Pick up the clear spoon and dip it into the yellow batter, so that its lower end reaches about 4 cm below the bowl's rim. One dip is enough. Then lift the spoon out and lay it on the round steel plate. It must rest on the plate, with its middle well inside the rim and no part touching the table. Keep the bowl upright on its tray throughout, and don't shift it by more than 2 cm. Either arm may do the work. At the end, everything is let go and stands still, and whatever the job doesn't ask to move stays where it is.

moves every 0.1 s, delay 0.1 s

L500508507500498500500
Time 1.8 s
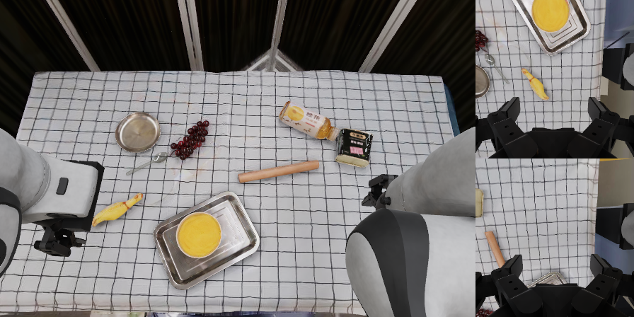C568 R560639271501600496494496400085e553551156 L433638276501600499495499400084e428552159

L499516514500496500500
L499530525500492500500
L498544534498489500500
L498557542497486500490
L497565548496484500490
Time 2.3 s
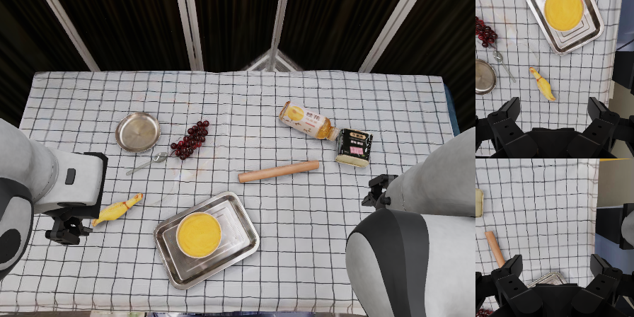C568 R560639271501600496494496400085e553551156 L432643282501600503502503400084e429550165

L498569552496483500478
L499568555496483500486
L500567557496483500474
L500566558496483499485
L500567556496483499478
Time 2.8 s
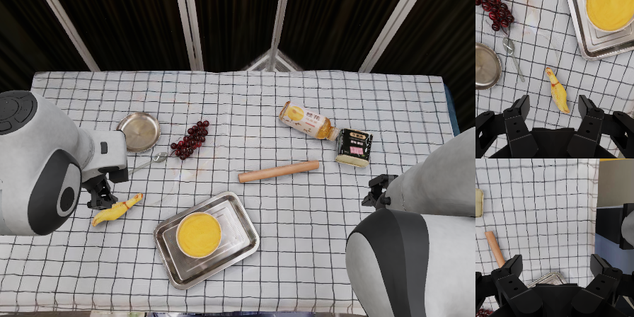C568 R560639271501600496494496400085e553551156 L431665299500600502521502402055e430544195

L500569555497483499490
L500572552497483499490
L500574549498483500500
L500570542498485500500
L499565536498487500500
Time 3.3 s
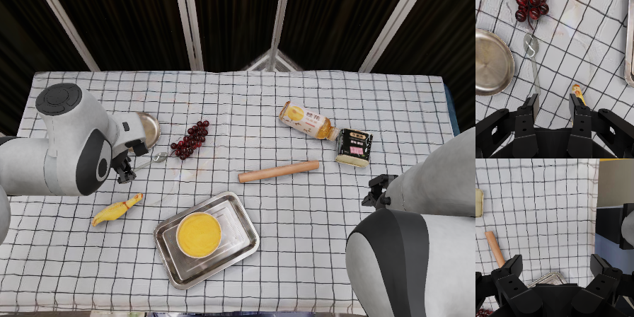C568 R560639271501600496494496400085e553551156 L431690318501600501543501410038e430551228

L499554527498489500500
L498543521499491501500
L498527514499494501500
L499515508500496501500
L499508505
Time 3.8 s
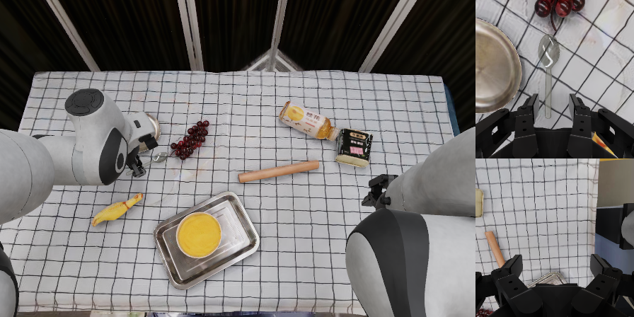C568 R560639271501600496494496400085e553551156 L431704324501600499551499414038e430559243

L500504503
L500504502
L500504502
L500505501
L500505501
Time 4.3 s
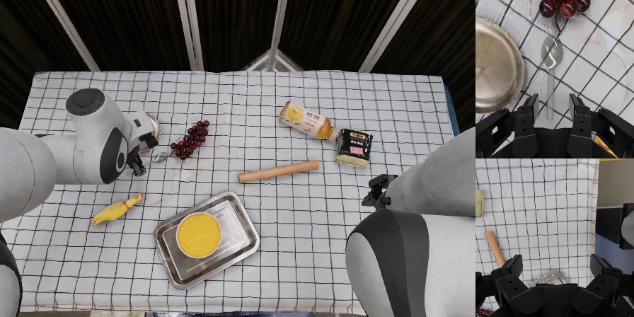C568 R560639271501600496494496400085e553551156 L431704325501600500552500415038e430560244

L500504501
L500504501
L499502501
hold
hold
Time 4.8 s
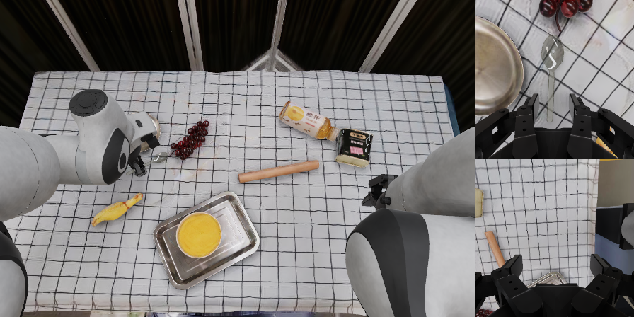C568 R560639271501600496494496400085e553551156 L431706325500600500552500415038e430561245

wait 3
L500502501
L500504502500501500500
L499507504
L499510504
L499511505500502499500
L498512505
L498511504
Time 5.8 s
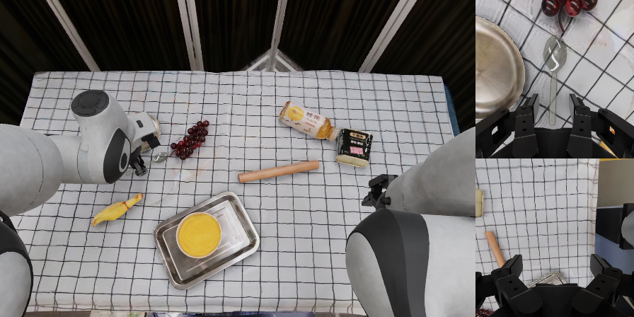C568 R560639271501600496494496400085e553551156 L430708326500600500552500415038e430562247

L498510504
L498509503
L498508502
L498508502
L498508501
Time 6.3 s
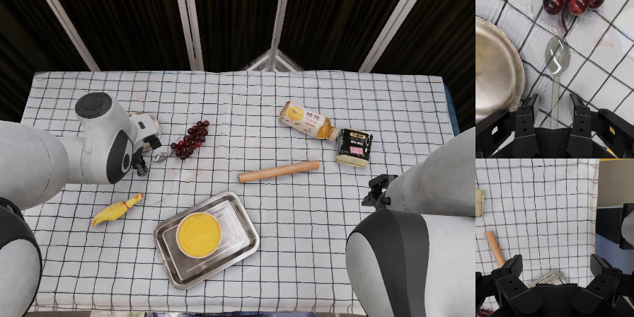C568 R560639271501600496494496400085e553551156 L431711327500600500552500415038e430564249

L498508501
L500500500500500500500
hold
L500499499
hold
L500497498
L500497498
L500497498
L500497498500500500494
L500497498500500500494
L500497498500500500489
L499498498500500500494
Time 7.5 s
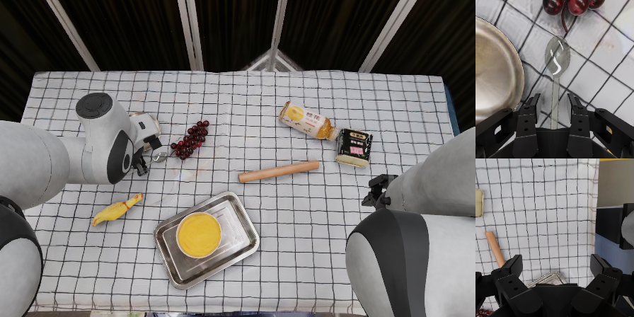C568 R560639271501600496494496400085e553551156 L431711327500600500552500415032e430564249

L500499498500500500488
L500500498500500500493
L500501498500500500487
L500501497500500500493
L500502497500500500486
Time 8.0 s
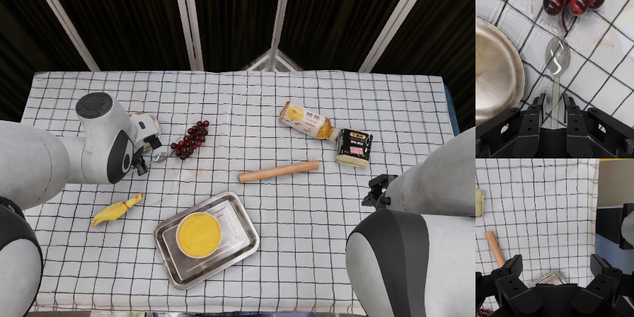C568 R560639271501600496494496400085e553551156 L431711327500600500552500415017e430564249

L500503497500500500492
L500503497500500500486
L499503498500500500492
L499503498500500500492
L500503498500500500492
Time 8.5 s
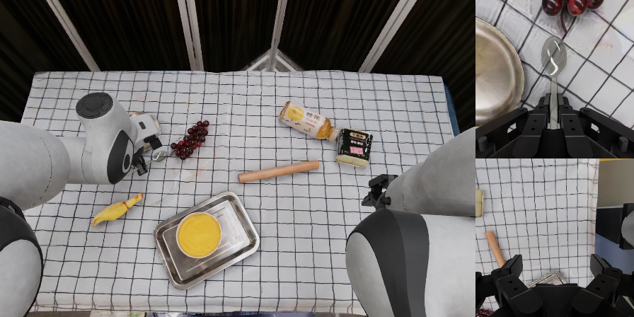C568 R560639271501600496494496400085e553551156 L431711327500600500552500414007e430563249

L499501498
L499499498
L499491498
L499482498
L499465498499500500492
L500448497498500501492
L503434492495500505492
L505425489494500509492
L512435484494500509492
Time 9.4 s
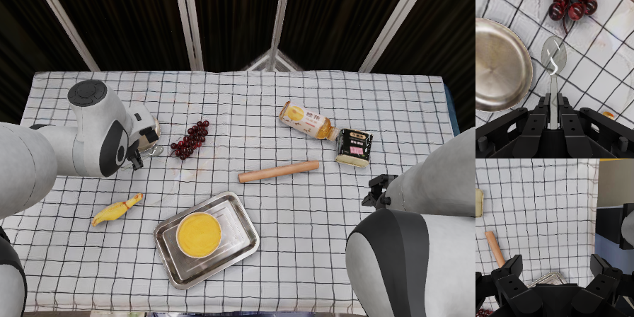C568 R560639271501600496494496400085e553551156 L430700327497600498552500415007e431559243

L517448481494500508492
L513470484495500505494
L506486488496500503493
L500496491497500502493
L497499493498500501493
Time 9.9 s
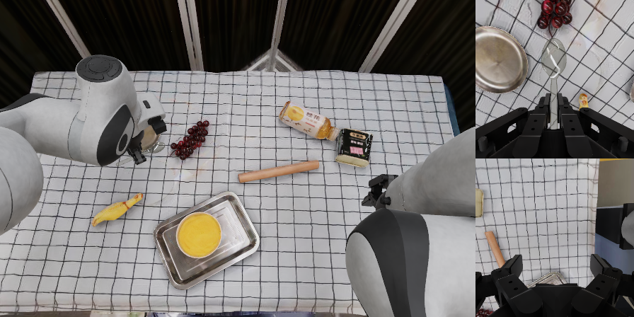C568 R560639271501600496494496400085e553551156 L435685324489599494552500414007e433552232

L497498494
L499497496
L500497497
L500496498
L501496499
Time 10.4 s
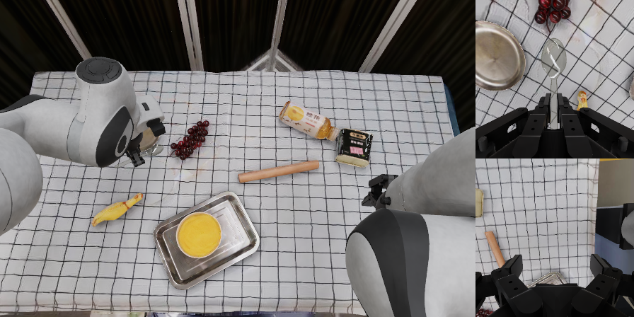C568 R560639271501600496494496400085e553551156 L434685322489599493552500414007e433552232

L501496499
L501497500
hold
hold
hold
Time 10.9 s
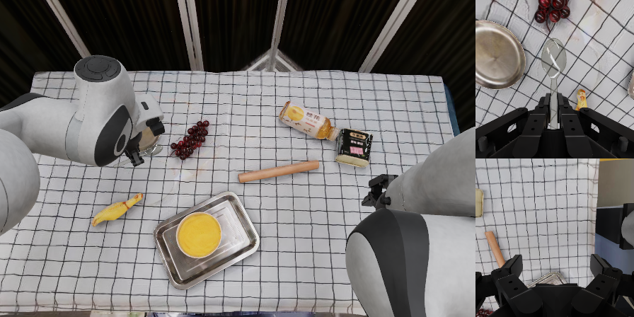C568 R560639271501600496494496400085e553551156 L434684322488599493552500414007e433552231

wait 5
L505499492498499502493
L511498483497499504493
L521493469495500509493
L530488458493500512493
L537482447491500516493
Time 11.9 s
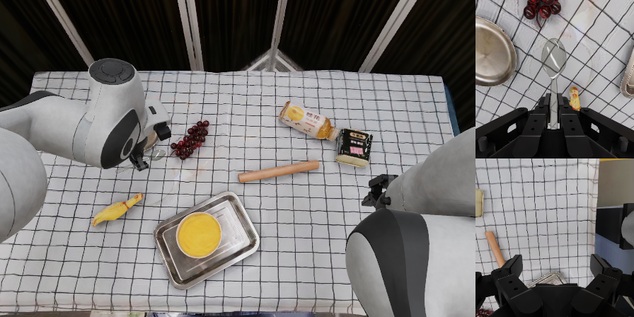C568 R560639271501600496494496400085e553551156 L437684317483598488553499415007e435551230

L540478442489501519493
L540476440488501522493
L539477440487501523493
L538480442487501523493
L538482445487501523493
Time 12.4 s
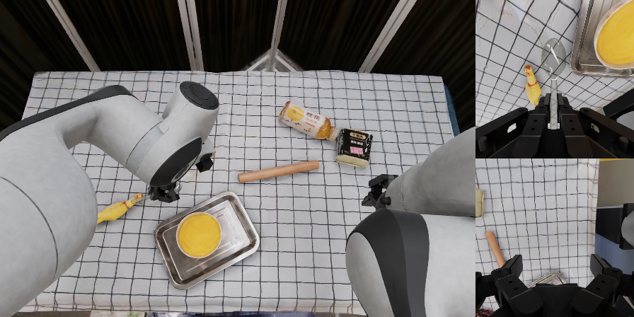C568 R560639271501600496494496400085e553551156 L452676294457586473553499415007e441549223

L536488452488501520493
L536494457489500518493
L531510467490500514493
L528524473491499510493
L521537483493498505493
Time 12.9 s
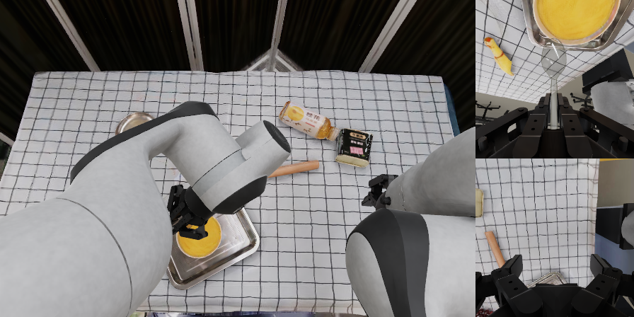C568 R560639271501600496494496400085e553551156 L464670274436568465550503414007e448551224

L515543490494497502493
L511544496495497500493
L511544501497497498493
L510541503498497498493
L509538504499498497493
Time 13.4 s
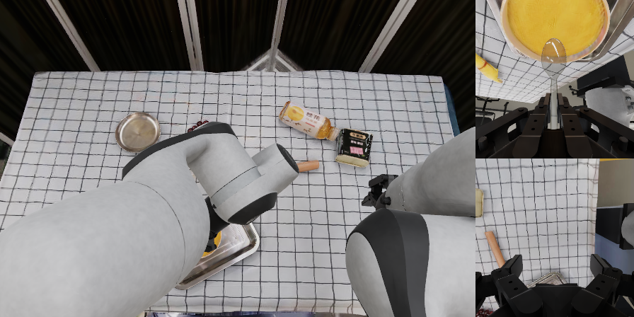C568 R560639271501600496494496400085e553551156 L466683269433563462551502414007e454556232

L508532505499498498493
L507527506
L507519507
L507514507
L506510507
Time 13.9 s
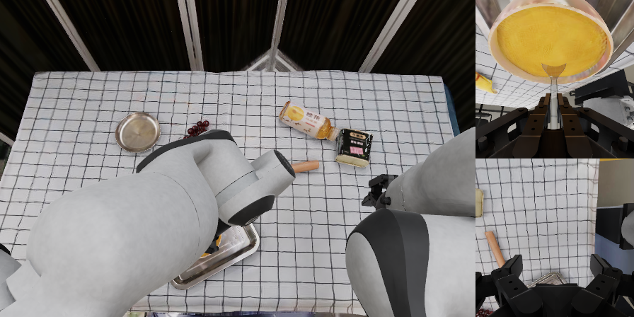C568 R560639271501600496494496400085e553551156 L467691269433563460552501415007e456560236

L506509507
L505509506
L505509506
L504508505
L504507503
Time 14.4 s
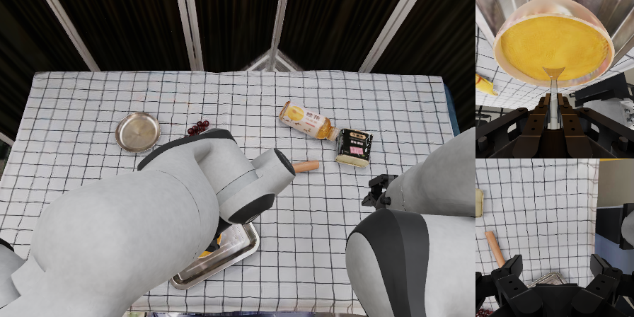C568 R560639271501600496494496400085e553551156 L467692270434564460552501415007e457560237

L503504501
L502502499
L502499499
L501498499
L500497499
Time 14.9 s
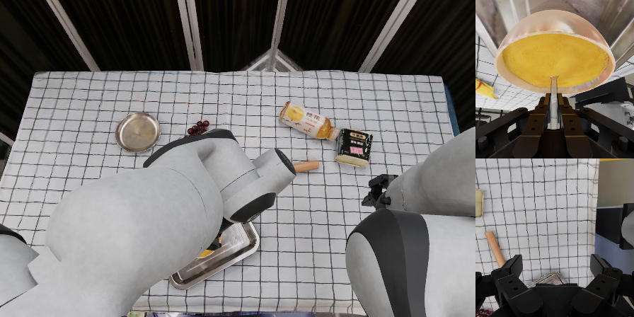C568 R560639271501600496494496400085e553551156 L468694271434564460552501415007e458562239

L499498499
L499498499
L499498498
L500498498
L500498498
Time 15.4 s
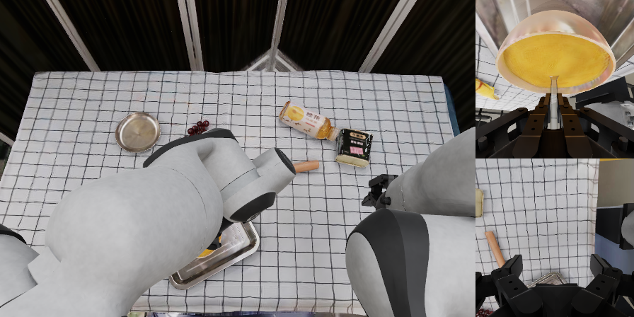C568 R560639271501600496494496400085e553551156 L468693271434564460552500415007e458562239

L500498498
L500498498
L500498498
L500498498
L499498498
L499499498
L499499498
L498500498
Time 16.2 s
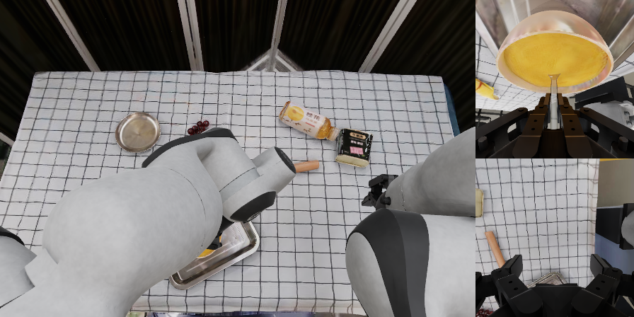C568 R560639271501600496494496400085e553551156 L468693271435564460552500415007e458561238

L499500498
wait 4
L500493500
L500486500
L500472500
L500461500
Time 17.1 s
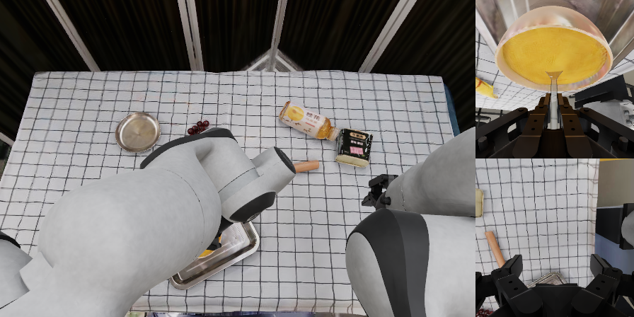C568 R560639271501600496494496400085e553551156 L468691271435564460553500415007e456560236

L494449509501500498493
L489441518502501496493
L477455535504500493493
L466472550506499491493
L457492561507499489493
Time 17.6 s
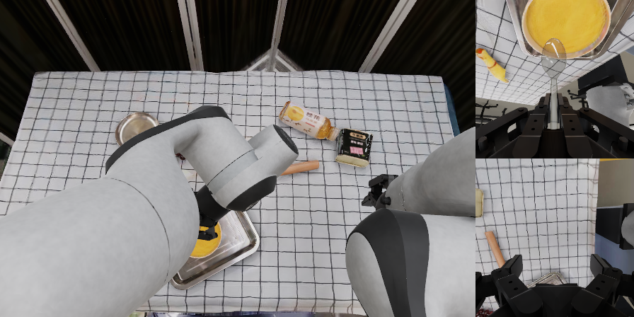C568 R560639271501600496494496400085e553551156 L466674276437568462552500414007e451554229

L453506568508500487493
L454515570509501486493
L456516570510501486493
L459515570511501486493
L460515571511502486493
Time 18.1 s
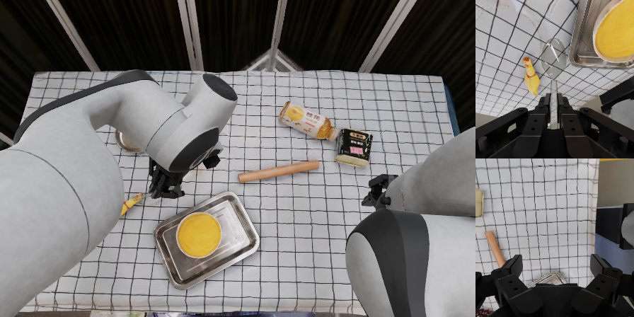C568 R560639271501600496494496400085e553551156 L449675301456584470553498416007e442552229

L460515573511502486493
L461517574511501485493
L462520574510500485493
L463522574509500484493
L462523575508500486493
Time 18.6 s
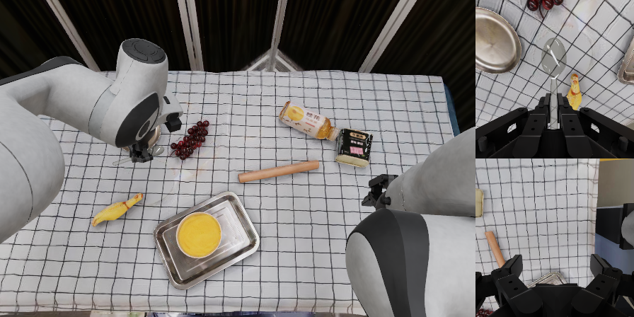C568 R560639271501600496494496400085e553551156 L435677322472595483552500415007e436553234

L462524576507500487493
L467532569506500489493
L472541563505500490493
L482550547504500493493
L490557534502500495493
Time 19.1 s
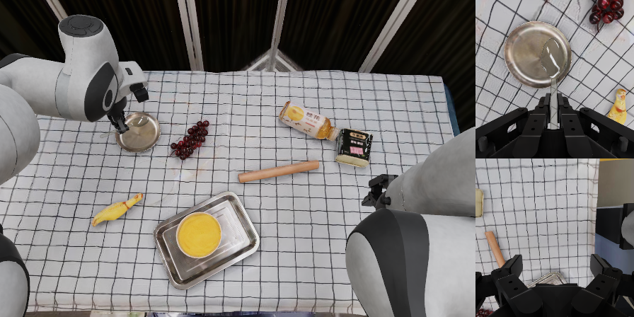C568 R560639271501600496494496400085e553551156 L420685345489599493552500415007e431562247

L497555522501500497493
L501551515
L502542513
L501536512
L500528512
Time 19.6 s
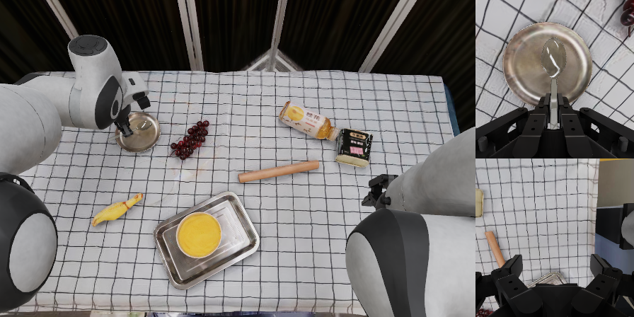C568 R560639271501600496494496400085e553551156 L420701348490599494552500415007e429570255

L499524511
L499520511
L499517510
L499515510
L499513510
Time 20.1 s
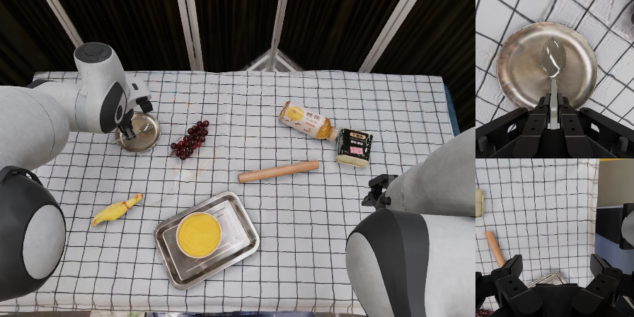C568 R560639271501600496494496400085e553551156 L420705348490599494552500414007e429572257

L499512510
L499511510
L499511509
L499511508
L499509506
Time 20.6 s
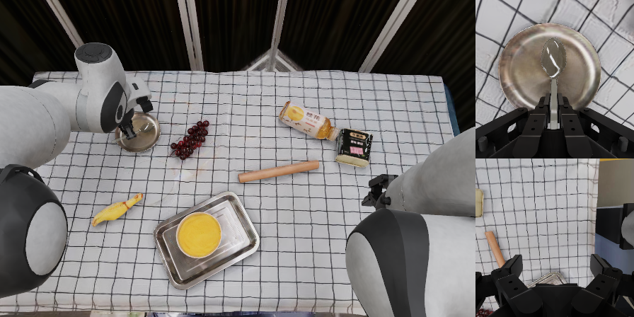C568 R560639271501600496494496400085e553551156 L420706350491599494552500415007e429573258

L500505504
hold
L501497500
L501497498
L500497497
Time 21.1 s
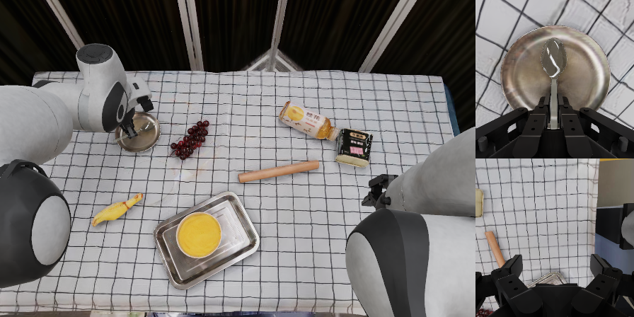C568 R560639271501600496494496400085e553551156 L420709351491599494552500415007e428576260

L500497497
L500497497
L500497497
L500497497
L500498497
L500498497
L500498497
L500499496
L500499496
L500500497
L500500498
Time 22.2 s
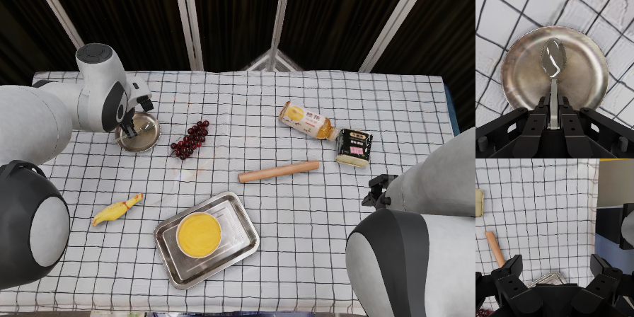C568 R560639271501600496494496400085e553551156 L420708351491599494552500415007e428575260

hold
hold
hold
hold
L500499500500500500523
L500499500500500500523
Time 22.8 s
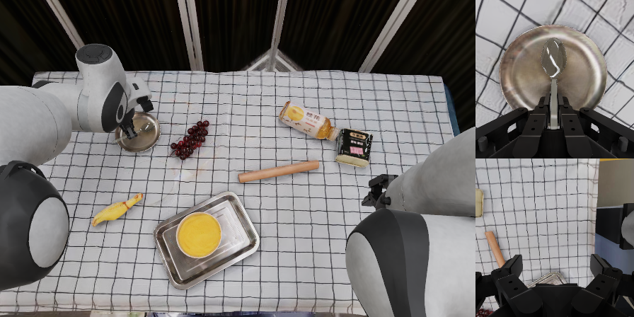C568 R560639271501600496494496400085e553551156 L420708351491599494552500415007e428575260

L499499500500500500528
L499499500500500500518
L500496500500500500513
L500493500500500500507
L500481500500500500524
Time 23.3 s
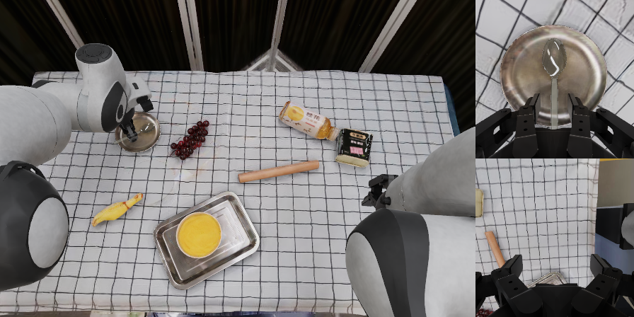C568 R560639271501600496494496400085e553551156 L420707351491599494552500415038e428574259

L500471500500500500517
L500458499500500500534
L500448499500500500525
L501449498500501500526
L501454498500501500517
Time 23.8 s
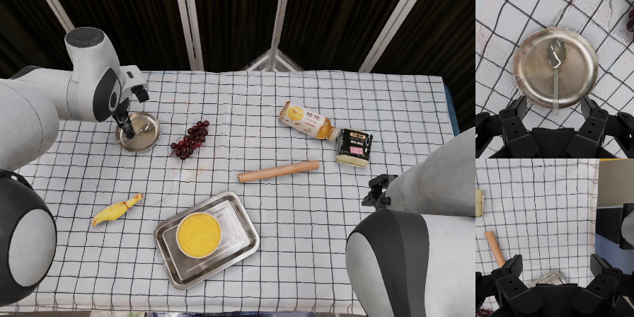C568 R560639271501600496494496400085e553551156 L419695351491599494553500415072e429570255

L502472497500501500509
L502489497
L501501498
L501506499
L500506500
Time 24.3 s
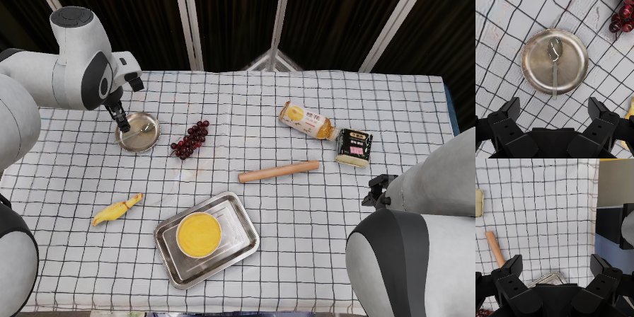C568 R560639271501600496494496400085e553551156 L420685351491599494553500415084e429564250

L500504502
L500504503
L500503504
L500503504
L500503504
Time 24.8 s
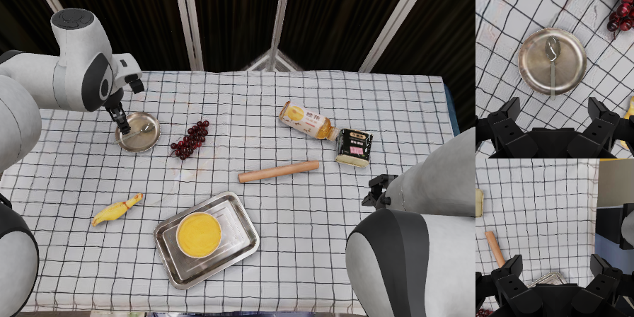C568 R560639271501600496494496400085e553551156 L420685350491599494553499415084e429564250

L499502504
L499501504
L499500504
L500500504
L500499503
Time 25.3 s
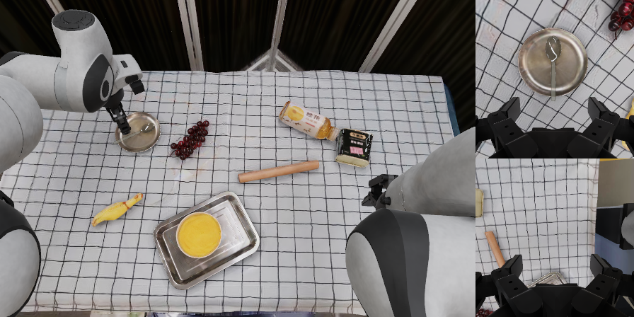C568 R560639271501600496494496400085e553551156 L420686350491599494552500415084e429565250

hold
hold
hold
hold
hold
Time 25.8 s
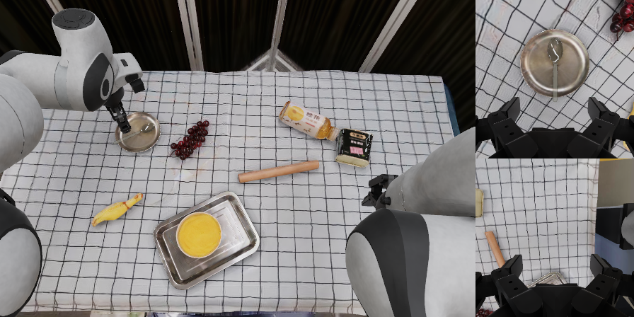C568 R560639271501600496494496400085e553551156 L420686351491599494552500415084e429565251

hold
hold
hold
hold
hold
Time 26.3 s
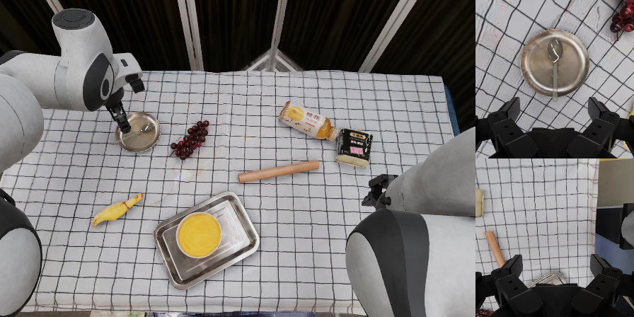C568 R560639271501600496494496400085e553551156 L420686351491599494552500415084e429565251

hold
hold
hold
hold
hold
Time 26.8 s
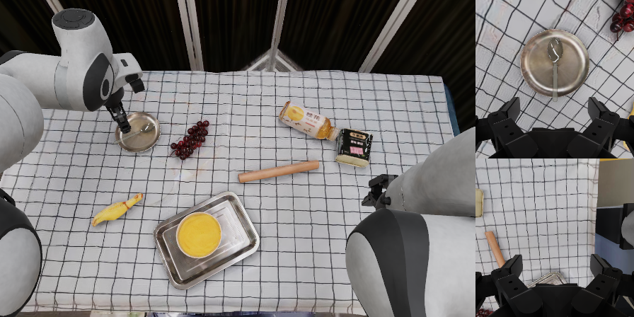C568 R560639271501600496494496400085e553551156 L420686351491599494552500415084e429565251

done
